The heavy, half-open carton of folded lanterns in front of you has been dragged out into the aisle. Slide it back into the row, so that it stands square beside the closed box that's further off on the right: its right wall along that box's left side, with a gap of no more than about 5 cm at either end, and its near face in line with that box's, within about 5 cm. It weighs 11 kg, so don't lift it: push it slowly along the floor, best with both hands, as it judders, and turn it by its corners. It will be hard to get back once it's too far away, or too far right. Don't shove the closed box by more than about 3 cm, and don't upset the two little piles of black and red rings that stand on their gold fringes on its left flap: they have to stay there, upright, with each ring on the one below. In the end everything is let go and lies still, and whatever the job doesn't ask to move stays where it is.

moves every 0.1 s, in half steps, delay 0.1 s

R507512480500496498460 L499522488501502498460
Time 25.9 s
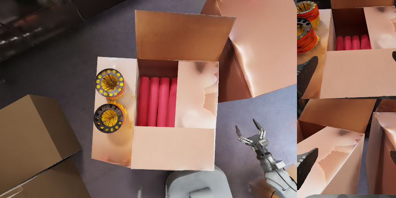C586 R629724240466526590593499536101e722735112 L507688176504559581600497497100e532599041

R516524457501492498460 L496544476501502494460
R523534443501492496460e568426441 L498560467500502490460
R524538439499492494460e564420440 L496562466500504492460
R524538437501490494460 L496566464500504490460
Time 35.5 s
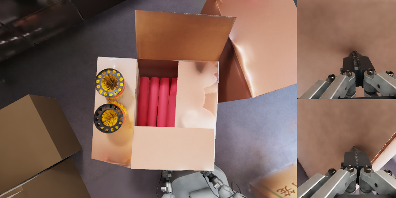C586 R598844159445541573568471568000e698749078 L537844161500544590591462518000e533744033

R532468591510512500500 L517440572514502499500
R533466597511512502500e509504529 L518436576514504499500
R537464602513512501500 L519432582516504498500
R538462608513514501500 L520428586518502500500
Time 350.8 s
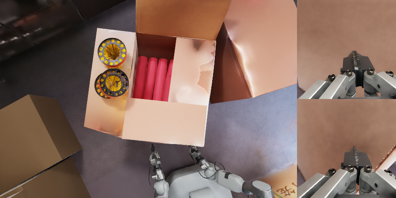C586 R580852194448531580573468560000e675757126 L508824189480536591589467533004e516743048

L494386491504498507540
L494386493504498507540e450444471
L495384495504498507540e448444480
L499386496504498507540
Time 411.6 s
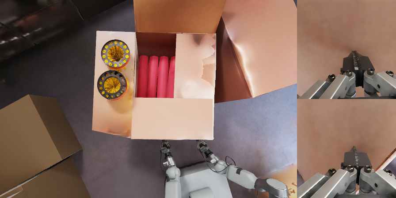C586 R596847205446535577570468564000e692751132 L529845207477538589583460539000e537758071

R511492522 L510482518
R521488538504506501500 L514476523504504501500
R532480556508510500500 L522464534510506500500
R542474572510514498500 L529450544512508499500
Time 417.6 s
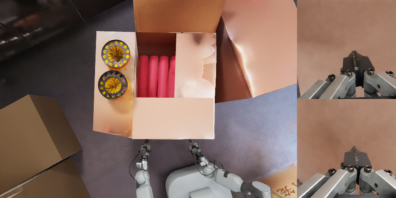C586 R584852202458531585580468551000e672758124 L499838202516547587592462504000e505742072

R482506500500508500500 L433482506497514503500
R483506508500508500500 L432484510497514503500
R485510516502510500500 L445486511496524501500
R483504516502508500500 L438482515497514503500
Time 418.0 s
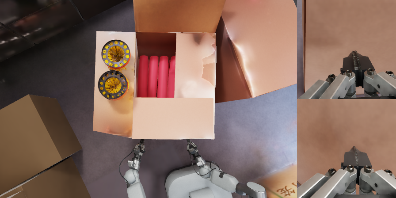C586 R579853203464531588583468545000e664759123 L488835203531550581592462488000e501738081

R496502519 L462492521
R511502528 L495502522
R502494526 L502494524
R497488523 L499484521
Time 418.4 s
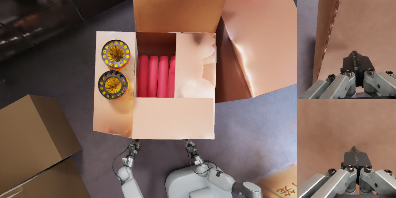C586 R578853207465531589583467544000e660759124 L484834207531551580592463488000e500737089

R493484520 L496480517
R494484520 L496478517
R492482516501500504500 L493464530509500502500
R488480517503500505500 L490450544515498501500
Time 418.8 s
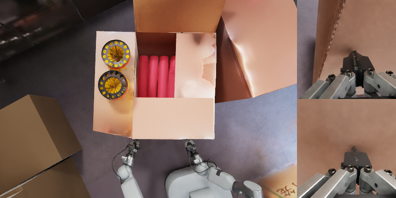C586 R577851209465531588583467544000e660759125 L483831209531551580592463487000e499736090

R481472523504500507500 L485434557516496500500
R474464529506500507500 L482416570521496501500
R474466529506502507500 L476406582523496501500
R472468529506502507500 L473396593525496500500
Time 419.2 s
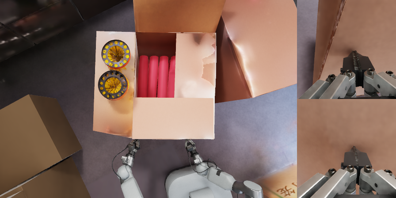C586 R577851209466531589584467544000e660759125 L483831209532551580592463487000e499736090

R472468529506500507500 L472398591525496500500
R480468529505500505500 L479400585525496500500
R500500500500500500500 L500500500500500500500
R500500500 L500500500
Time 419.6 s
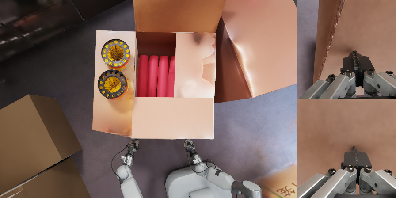C586 R575851209466530589584468544000e658759125 L482834206532553579592463488000e499736091

R499496504 L496482519
R499496504 L500492508
R503500505 L500496502
R503500505 L500496502
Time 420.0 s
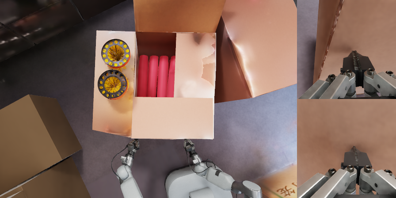C586 R575850209465531589584468544000e659759125 L482831209531552580592463488000e499736091

R503500505
R503498503
R503498503
hold
hold
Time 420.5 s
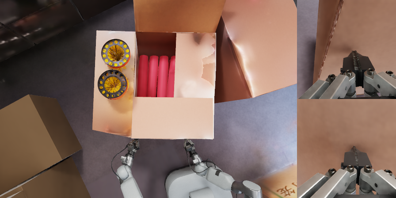C586 R575850209465531589584468544000e659759125 L482831209531551580592463487000e499736091

hold
R501502496 L499506494
R500506490 L499510488
R499508486 L499512486
R498510482 L501512487
R495508481 L502512489
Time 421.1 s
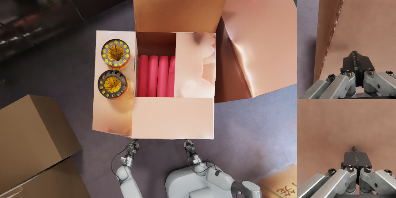C586 R575851208466530589584468543000e658759124 L481833206531551580592463487000e499736090

R493508481 L502512489
R491508480 L502512489
R492508483 L501508494
R495506487 L503504497
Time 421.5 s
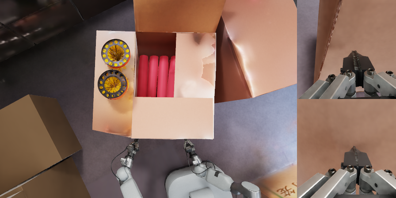C586 R575852206466530589585468543000e657759123 L481834205531551580592463488000e500737090

R496504491 L504502499
R496504491
R496504491
R496504491
R496502493
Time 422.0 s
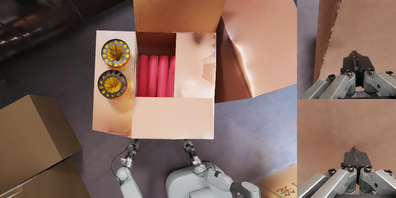C586 R575852206466531589584468543000e657759123 L481834205531551580592463487000e500737090

R495500495
R495500497
hold
hold
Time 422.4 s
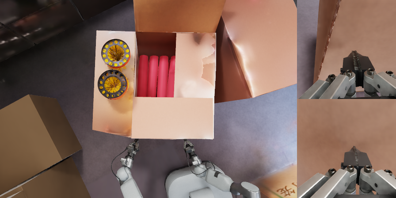C586 R574852205466531589584468544000e657759123 L481834205531551580592463487000e500737090

hold
hold
R521504509 L505498513
R540506519 L508494525
R528496524 L505486528502494500500
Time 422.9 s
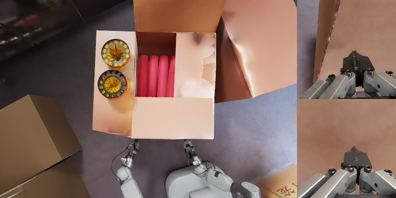C586 R577853206465531588584468544000e658759123 L482834207531551580592463488000e500737090

R499484521 L499484521502490500500
R476472518 L501484512
R480474521 L497482513
R489478521503502503500 L490464529506498501500
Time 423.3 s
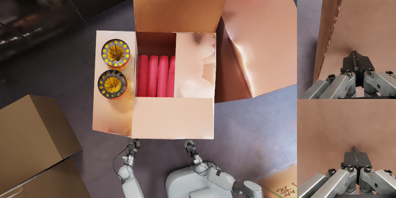C586 R576851208465531588584468544000e660759125 L483832210528551581592462491000e500737089

R492482518505500505500 L485448543513498501500
R485474524505500505500 L481428558519496502500
R480466529505500505500 L478410571523496501500
R479466532505502505500 L472400583525496500500
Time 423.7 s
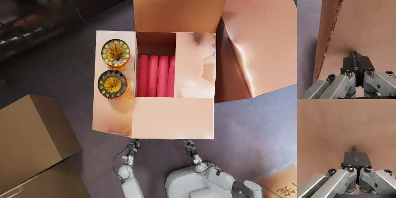C586 R576850209465531589584468544000e660759125 L483832210528551581592462491000e500737089

R479468532505502505500 L468390592527496502500
R479468532505502505500 L468392592525494502500
R500500500500500500500 L500500500500500500500
L500500500500500500500
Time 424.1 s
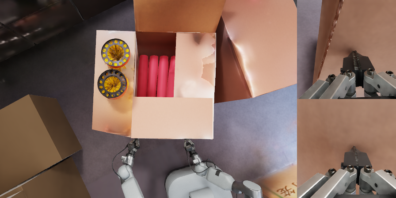C586 R575850209466531589584468544000e659759125 L482831210529550581592462491000e500737090

R499496502 L496488511
R501496504 L498490509
R501498504 L498490509
R503498505 L498490509
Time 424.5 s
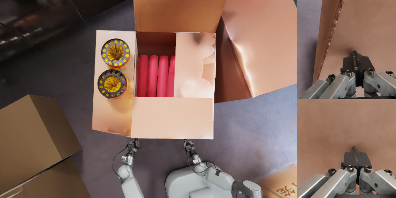C586 R574850209465531589584468544000e659759125 L482831210529550581592462491000e500737090

R503498505 L498490509
R501502498 L497496503
R498504490 L495500497
R497506486 L496504493
R496508484 L495510489
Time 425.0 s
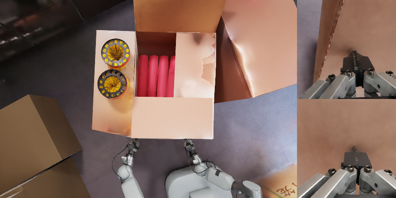C586 R574850208465530589584468544000e658759125 L481831210529549582592463490000e500737090

R497508486 L499514486
R497506486 L498516484
R496506484 L500516484
R497504488 L499514486
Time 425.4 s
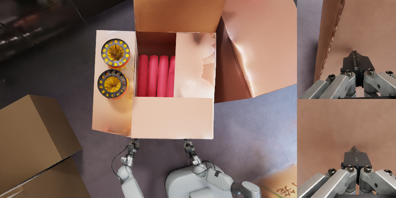C586 R574851206466530589584468544000e657759124 L481832209528549583592463490000e500737090

R496504493 L500510490
R497502497 L501508494
L502506493
L502506493
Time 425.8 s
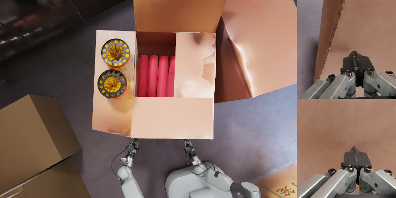C586 R574852205466531589584468544000e657759123 L481833208528549583592463490000e501738090

L501506494
L499504494
L499504496
hold
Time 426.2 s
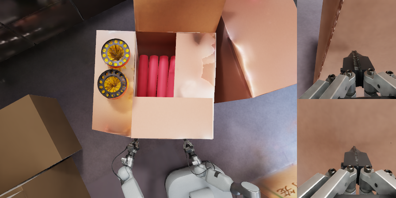C586 R574852205465531589584468544000e657759123 L481833207529549582592462490000e501738090

hold
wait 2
R516504508 L505502505
R535508516 L508502508
R526500523 L506496515
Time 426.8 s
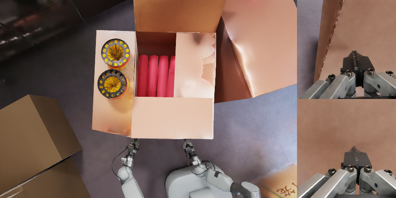C586 R576853206465531588584468544000e658759123 L481834208528549582592463491000e500738090

R503486522500504498500 L502488516496500501500
R478474520 L498482519
R480474521 L500478518
R488480519503500503500 L496468528508500500500
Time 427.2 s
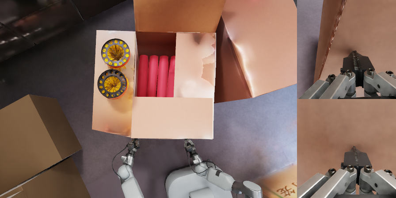C586 R575850209466531589584467544000e659759125 L481832210528552581592463492000e500737090

R492482518 L492448543515498501500
R487476524505500505500 L487430559518496500500
R480468529506500507500 L485412574523496501500
R480470529505502505500 L481402583525496500500
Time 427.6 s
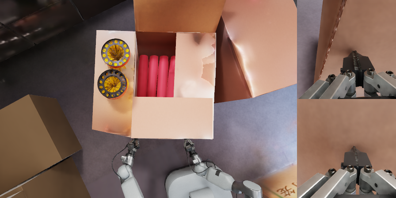C586 R575850209466531589584468544000e659759125 L481831210528551581592463491000e500737090

R480472529505502505500 L475392594527496500500
R480472529505502505500 L477394592527496500500
R500500500500500500500 L500500500500500500500
R500500500 L500500500500500500500
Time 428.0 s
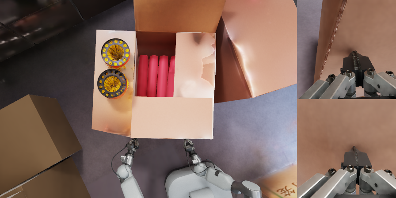C586 R574849209466530589585468542000e658759125 L481831210529551581592463490000e500737092

R499496502 L498488511
R499496504 L498490511
R501498506 L498490511
R503500505 L498490511
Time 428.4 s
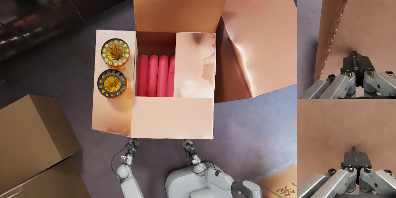C586 R573849209466530589584468543000e658759125 L481831210529551581592463490000e500737092

R503500505 L498490511
R501502498 L497496503
R500506492 L497500497
R499506488 L496504493
R496508484 L495508489
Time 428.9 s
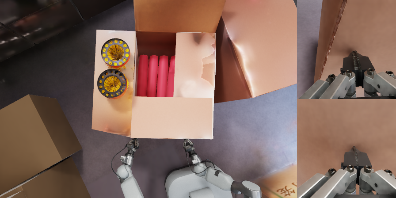C586 R573849208466530589585468543000e658759124 L480831211529550582592463490000e500737092

R497506486 L499512486
R496506484 L501514485
R497506486 L502516483
R497506488 L501514485
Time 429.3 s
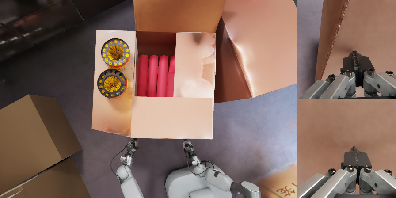C586 R573850206466530589585468543000e657759124 L480832209529549582592463490000e500737092

R499502494 L502510489
L502508491
L502508493
L502508493
L502506493
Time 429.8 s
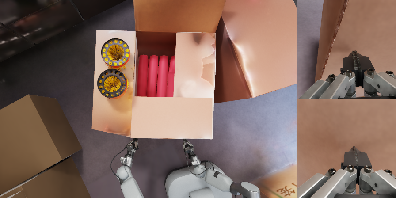C586 R573851205466530589585468543000e656759123 L479833208529550582592463490000e501737092

L501504496
L501504496
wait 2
R518510508 L507502502
R537518516 L512504505
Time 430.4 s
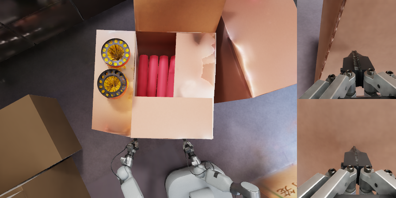C586 R573851205466530589585469543000e657759123 L480833208529550582592463490000e501737092

R530508522 L511496512
R508492523 L506490515498500500500
R482476521 L500484516
R480476521 L495480515
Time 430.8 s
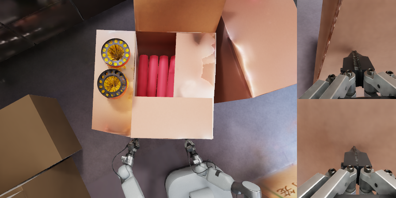C586 R576852208466531589584468543000e658759124 L481833210528551581592463491000e501737091

R488480519502500501500 L492466529506498501500
R492484516503500503500 L490450544513498501500
R485476522505500505500 L487430557518496500500
R480468527506500507500 L482412572522496499500
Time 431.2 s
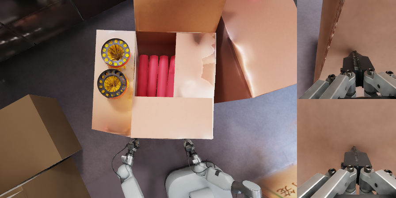C586 R574850209466531589584468543000e658759125 L481832210529551581592463491000e500737091

R480470527505502505500 L479402583525496500500
R478472530505502505500 L473392593527496500500
R478472530505502505500 L475394592527496500500
R482472529505500505500 L478396588525496502500
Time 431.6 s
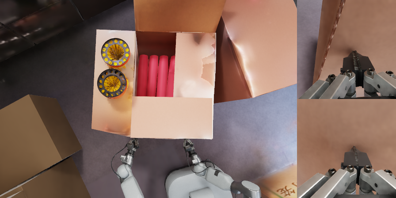C586 R572849209466530589585468543000e657759125 L479831212528551581592463491000e500737093

R492474527505502505500 L488400581525498500500
R500500500500500500500 L500500500500500500500
L500500500500500500500
L500488510
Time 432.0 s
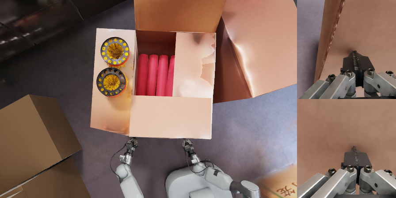C586 R572849209465530589584469543000e656759125 L478830212528550582592463491000e500737094

L500490508
L500490508
R499502496 L499496502
R498504490 L497500497
R497506486 L496506493
R499508486 L498508490
R499508486 L498508492
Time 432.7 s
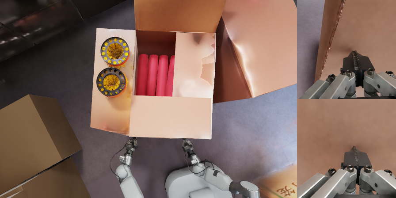C586 R571849208466529589585469543000e655759124 L478831211528549583592463491000e501737094

R497508486 L498508490
R494508485 L498508490
R498504490 L499506494
R501504494
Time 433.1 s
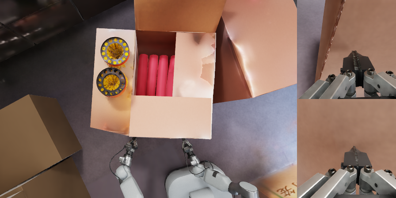C586 R571850206466529589585469543000e654759123 L477832209528549583592463491000e501737094

hold
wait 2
R499502494 L500498498
R498500492 L500498492
R516508488500496498500 L501500485498498500500
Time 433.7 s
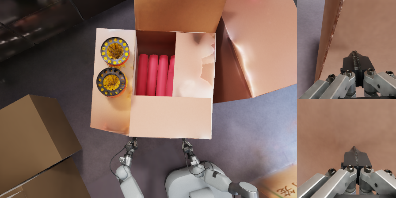C586 R571851205466529589585468543000e655759123 L478832209528549583592463490000e501737093

R533516484500494498500 L500500484
R550522496497494497500 L507498496498496500500
R544520504498492499500 L506500509
R523508519 L509496519
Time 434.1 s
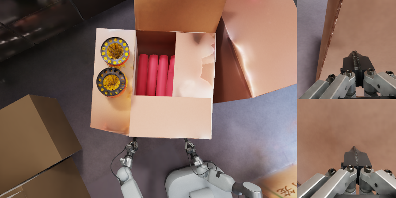C586 R578854204462531587582468547000e660759123 L478833207525550583593463494000e500737089

R508502525 L502498524
R491488525 L499494523
R487480522 L498488517
R482478519 L497486513
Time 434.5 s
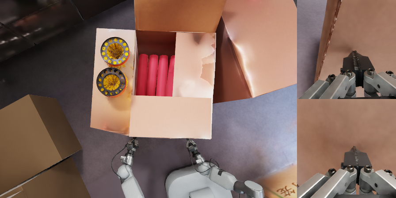C586 R578853207461531587581468548000e662759125 L479831212525550583593463494000e501737092

R485478522 L495482515
R488480519 L492466529506498501500
R490482517503502503500 L488444546513498501500
R487476522505502505500 L486424561518496500500
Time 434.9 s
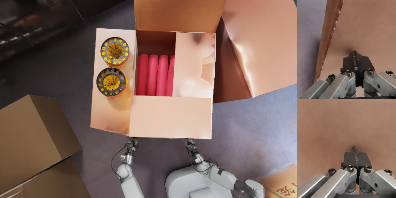C586 R576851209461531587581468548000e663758126 L479831212526551582593463494000e500737091

R482470527506500507500 L483406576523496501500
R480470527505500505500 L479396585525496500500
R480472529505502505500 L475384594527498500500
R480472527505502505500 L475386594527496500500
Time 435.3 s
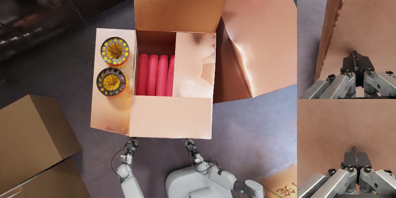C586 R576851209461531587582468548000e662759126 L478831213526551582593463494000e500737092

R500500500500500500500 L500500500500500500500
L500500500500500500500
R499498502 L498488511
L498490511
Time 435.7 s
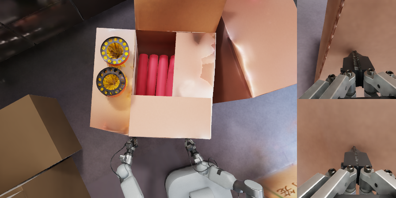C586 R575851209461531587582468548000e661759126 L478830213526551582593463494000e500737092

L498488511
L498488509
L498490511
R499502496 L497494503
R498504490 L497500497
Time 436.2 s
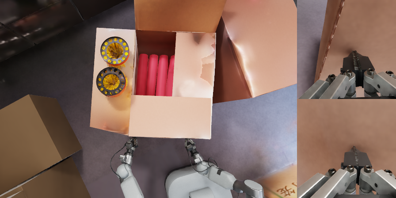C586 R575851209461530587582468548000e661759126 L478830213526550582593463494000e500737092

R497506486 L496504493
R496506484 L495508489
R496506484 L497512486
R496506484 L498516484
